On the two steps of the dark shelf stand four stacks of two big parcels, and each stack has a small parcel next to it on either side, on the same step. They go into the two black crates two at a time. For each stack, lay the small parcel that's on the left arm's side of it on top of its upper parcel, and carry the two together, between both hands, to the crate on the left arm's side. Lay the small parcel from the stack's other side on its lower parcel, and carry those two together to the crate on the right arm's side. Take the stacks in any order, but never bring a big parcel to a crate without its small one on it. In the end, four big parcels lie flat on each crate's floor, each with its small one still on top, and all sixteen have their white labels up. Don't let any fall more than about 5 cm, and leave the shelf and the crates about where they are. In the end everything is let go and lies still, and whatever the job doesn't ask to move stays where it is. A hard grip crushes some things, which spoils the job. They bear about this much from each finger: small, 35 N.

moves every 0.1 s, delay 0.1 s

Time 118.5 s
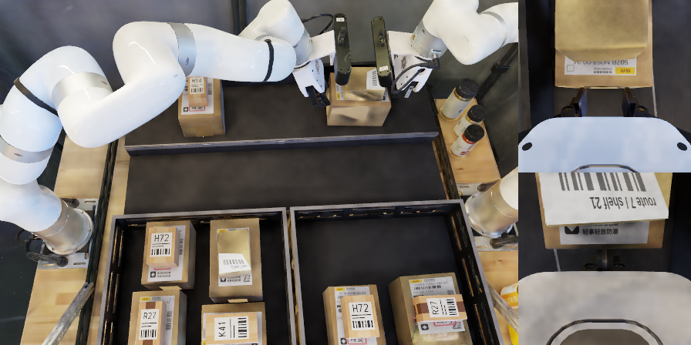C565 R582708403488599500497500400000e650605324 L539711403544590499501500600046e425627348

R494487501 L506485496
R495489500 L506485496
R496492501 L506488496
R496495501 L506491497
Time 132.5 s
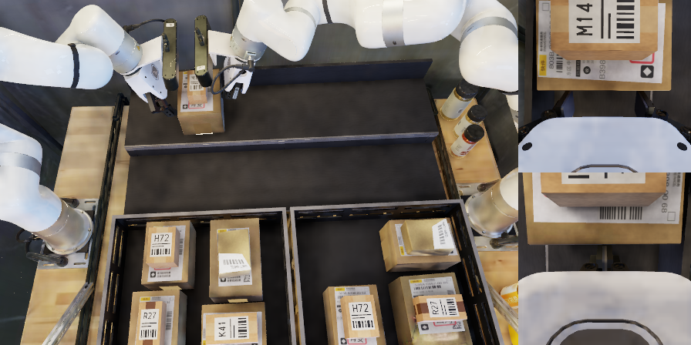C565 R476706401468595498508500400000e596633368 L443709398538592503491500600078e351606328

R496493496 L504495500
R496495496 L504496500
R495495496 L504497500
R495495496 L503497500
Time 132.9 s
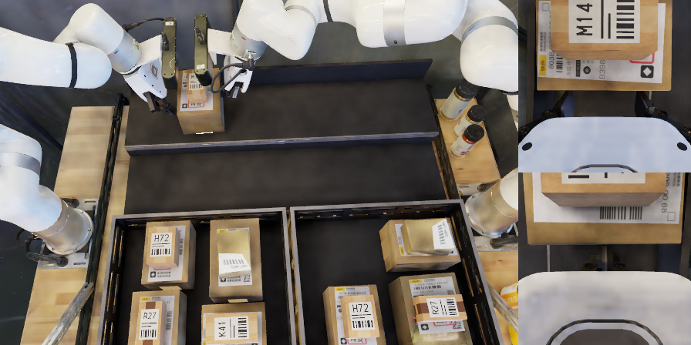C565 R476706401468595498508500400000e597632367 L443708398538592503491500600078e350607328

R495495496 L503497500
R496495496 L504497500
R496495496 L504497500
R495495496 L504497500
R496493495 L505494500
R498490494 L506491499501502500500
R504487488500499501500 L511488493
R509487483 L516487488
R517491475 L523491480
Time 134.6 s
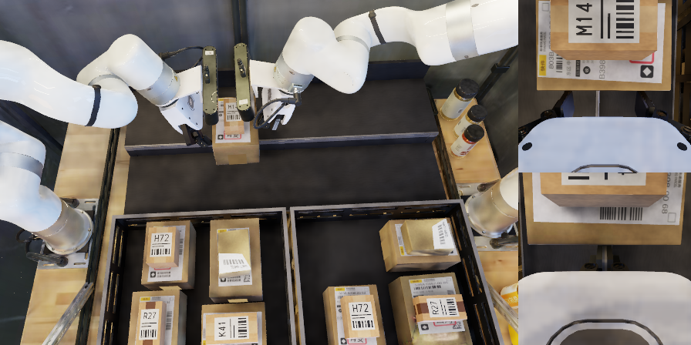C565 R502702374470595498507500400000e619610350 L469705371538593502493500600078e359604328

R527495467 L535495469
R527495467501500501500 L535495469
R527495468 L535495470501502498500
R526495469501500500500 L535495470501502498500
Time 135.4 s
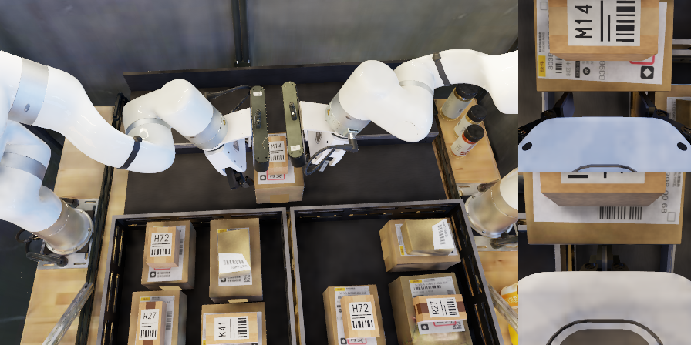C565 R527702348471596498506499400000e642604328 L494705346538593502493500600078e378603326

R526495469 L537493469501502498500
R526495469502500501500 L537493469501502498500
R526494469 L537493469
R525494469 L537492469500501497500
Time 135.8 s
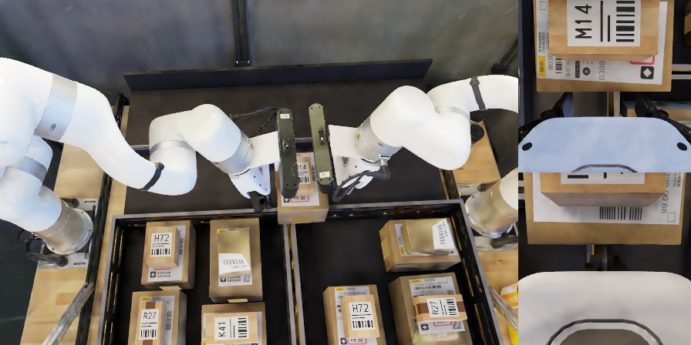C565 R540702335472596499506500400000e656607318 L507705333537593503494499600078e388604324

R525494469501499501500 L538492469500501497500
R525495469 L537492470
R526495469 L538492470
R525495470501500501500 L537492471
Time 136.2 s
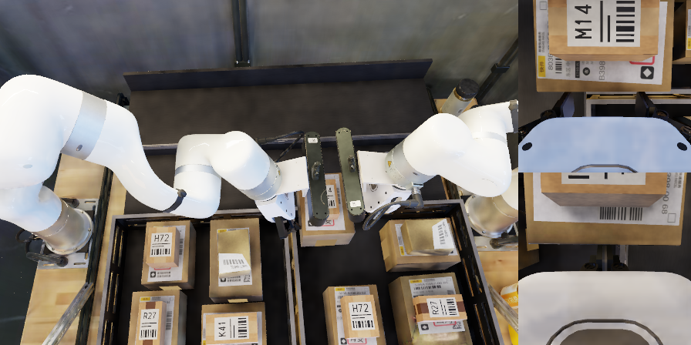C565 R552702321473596499506500400000e671612313 L520705320538593502495499600078e399606321

R524495471 L535492472
R520498476500500501500 L529495477499500498500
R517501482 L524497483
R511509489500500500500 L516506491500499499500
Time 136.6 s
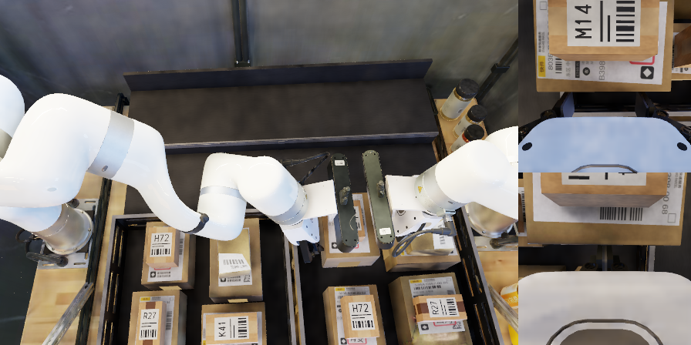C565 R562703311474597499505500400000e681618311 L529706310538592502495500600078e407610318

R506516494 L510513496
R503524497 L506520500
R501528498500500499500 L504524501
R501530499 L503526502
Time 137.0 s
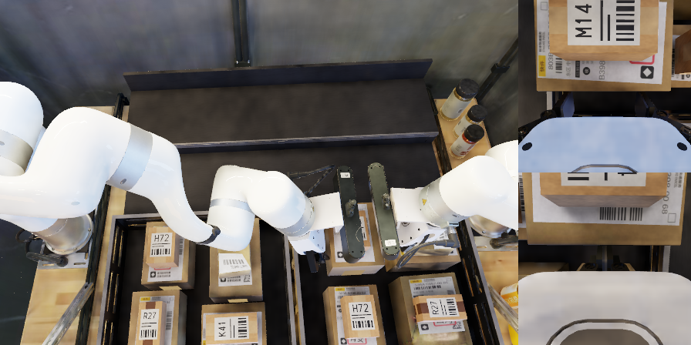C565 R564712310475597499505500400000e680617312 L531715308538592502495500600078e413613317

R500530499 L503527502
R500530499 L503527502
R500530499 L503527502
R499524499 L503522501
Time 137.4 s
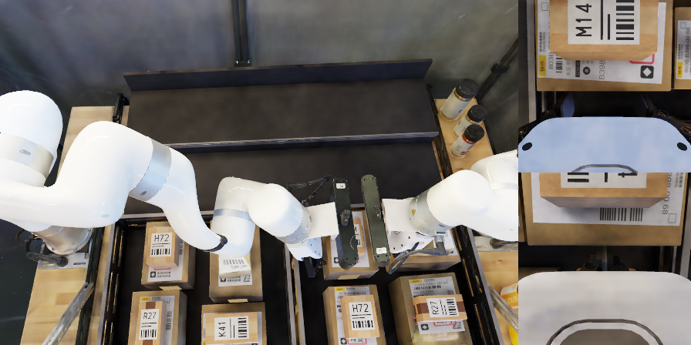C565 R564724310475597499505500400000e671612314 L531727308538592502495500600078e418616316

R498519499500500501500 L504518501
R497510499 L504509501
R496504500 L505501501
R496500500 L505497501
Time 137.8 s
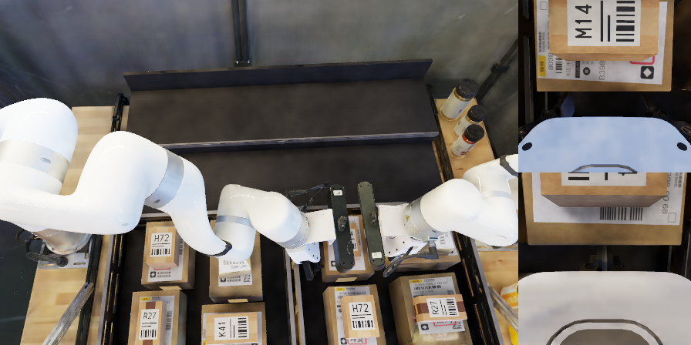C565 R564730310475597499505501400000e664609315 L531733309538593502495500600078e421619315

R496498499 L505495500
R496497499 L505495500
R496497499 L505495500
R496497499 L505495500
R496497499 L505495500
R496497499 L505495500
R496497499 L505495500
R498498499 L503497500
R500500500 L500499500500500499500
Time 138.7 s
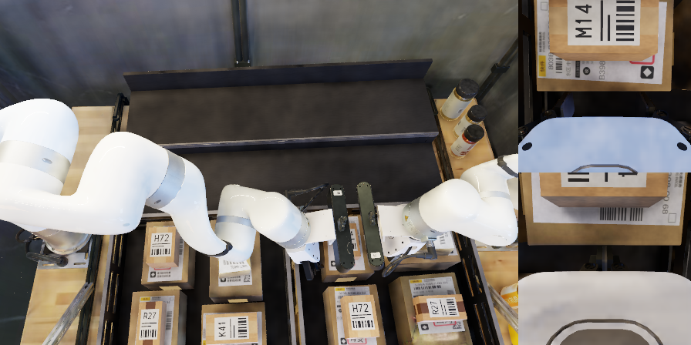C565 R564730310475597499505500400000e663609315 L531733308538593502494500600078e421619315

R503499501 L497499500
R505499501 L496499500
R502497501 L498494499
R498494501500500501500 L501488499499500499500
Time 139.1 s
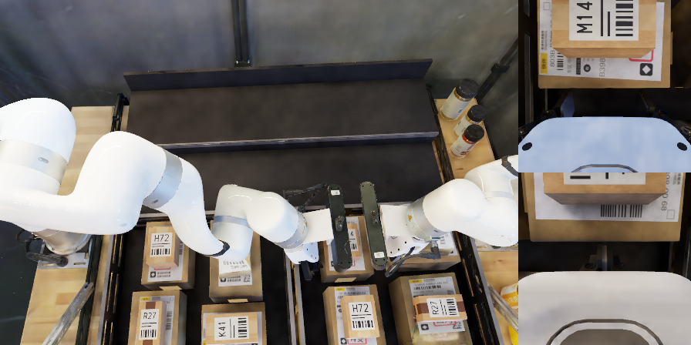C565 R565730310474597499505500400000e667610315 L530733308538592502494500600078e419618315

R495481501500500503500 L505466499
R495471501 L505449499
R493459501500500503500 L501436498499501500510
R494453501 L493434498499501502510
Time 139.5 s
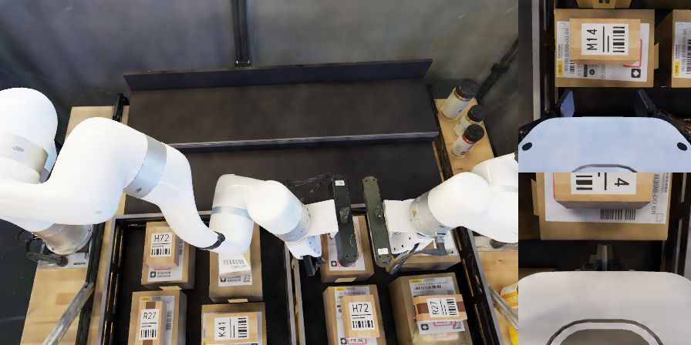C565 R565720310473596499506500400000e676614313 L530716308537593501495501600081e411612317

R494450500500501503540 L471433497500500504507
R495450500500501502540 L453433496500501504500
R496449500500500502540 L439435496499501505500
R496449500500501501540 L432439497499500506500
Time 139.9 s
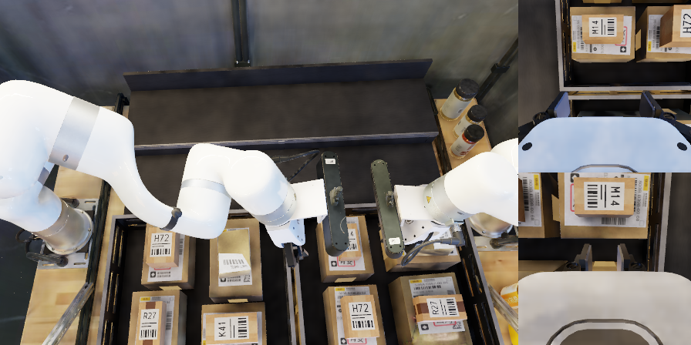C565 R565701310473596499506501400040e686621311 L511690308527596501495500600088e390605321

R502451500500501497540 L430455496499500505500
R507452500500500494536 L429471497500501505500
R506459500499501494520 L434489498500501507500
R506467500499501494508 L443496497499500506500
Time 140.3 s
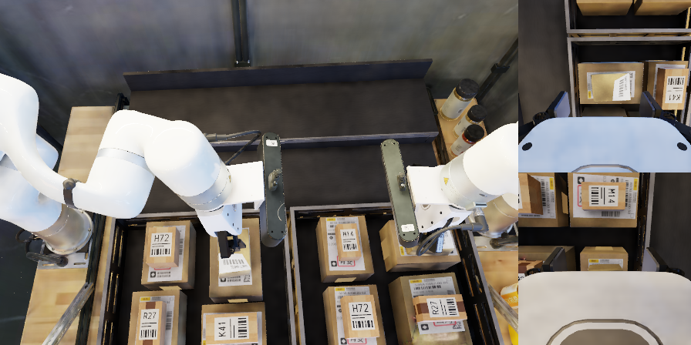C565 R568683310482598500505501400086e687622310 L482678306517598501496500600088e367603326

R505481500500500496500 L463500499500500504500
R502490499 L480500499
R501497500 L492500499
L497500499
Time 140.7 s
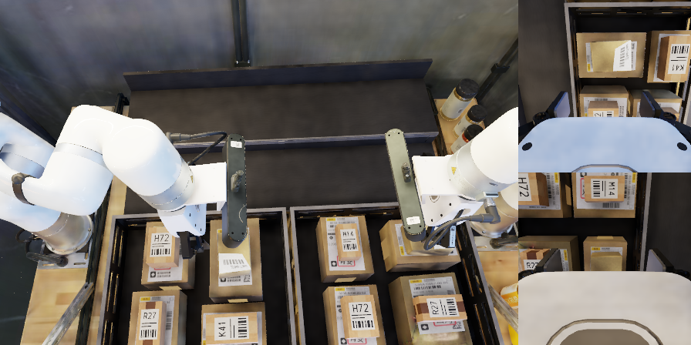C565 R569678310485599500505501400087e685621310 L471678306514599501495500600088e358605328

hold
hold
hold
hold
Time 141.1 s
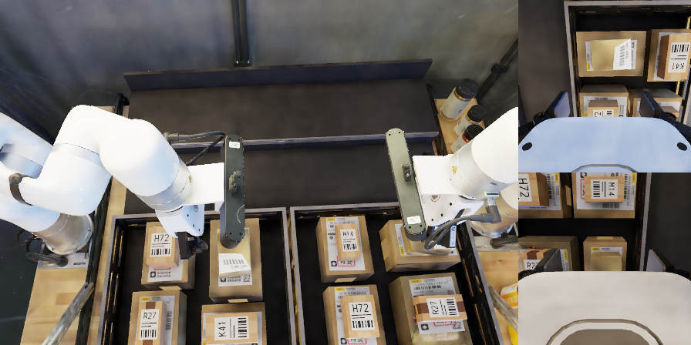C565 R569677310485599500505501400087e685621310 L471678306514599501495500600088e357605328

hold
hold
hold
hold
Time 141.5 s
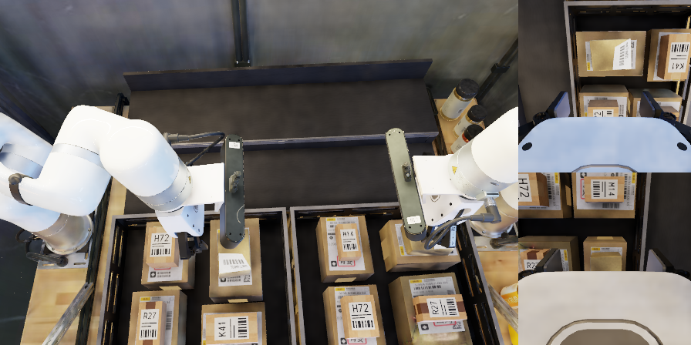C565 R569677310485599500505501400087e685621310 L471678306514599501495500600088e357605328

hold
hold
hold
hold
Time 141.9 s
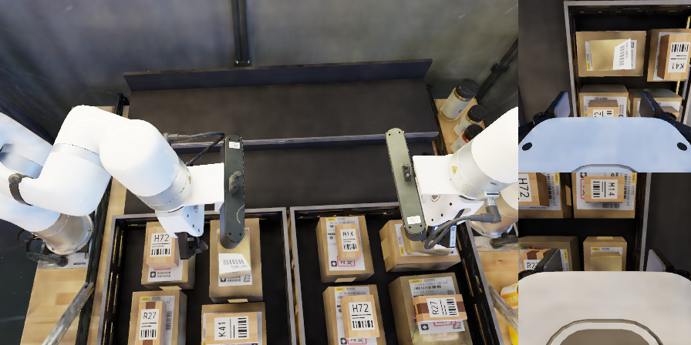C565 R569677310485599500505501400087e685621310 L471678306514599501495500600088e357605328

done
